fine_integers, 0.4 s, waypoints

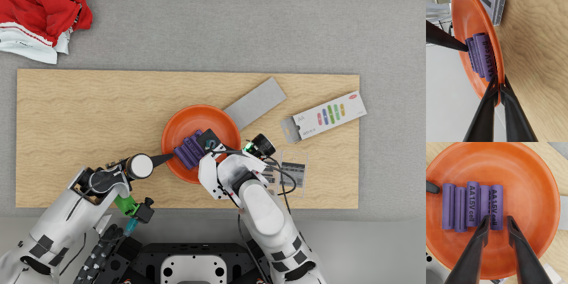R 282 -22 90, 42 38 -82, 67 -74 1, 20. L 251 62 73, 31 -77 -55, -23 50 -83, 4. Camera 287 7 830, 0 -4 -100, 4 -100 4
28165,-2241,8989,-26198,-10186,-8244,1953,25149,6187,7342,-5293,25775,-13884,444

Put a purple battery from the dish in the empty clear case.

28549,-2104,8078,-26061,-10255,-8275,1862,25168,6199,7348,-5309,25766,-13884,0
